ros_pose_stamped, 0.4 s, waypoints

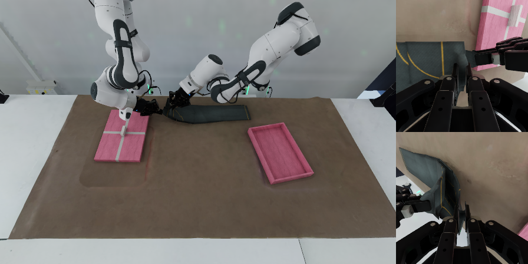R 342 -220 90, -28 67 -68, 4 -70 -71, 11. L 335 -154 116, 8 -61 -79, 9 -78 62, 12. Camera 1056 -56 894, -58 4 -81, 2 100 3
right_pose: {position: {x: 0.3419, y: -0.2196, z: 0.0902}, orientation: {x: -0.915, y: -0.074, z: 0.122, w: 0.378}}
right_gripper: {position: 0.0114}
left_pose: {position: {x: 0.3347, y: -0.1538, z: 0.1164}, orientation: {x: 0.944, y: 0.054, z: 0.025, w: 0.325}}
left_gripper: {position: 0.0116}

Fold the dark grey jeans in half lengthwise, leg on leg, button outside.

right_pose: {position: {x: 0.3469, y: -0.2231, z: 0.0913}, orientation: {x: -0.916, y: -0.094, z: 0.129, w: 0.368}}
right_gripper: {position: 0.0003}
left_pose: {position: {x: 0.3336, y: -0.1559, z: 0.1072}, orientation: {x: 0.942, y: 0.042, z: 0.017, w: 0.333}}
left_gripper: {position: 0.0000}
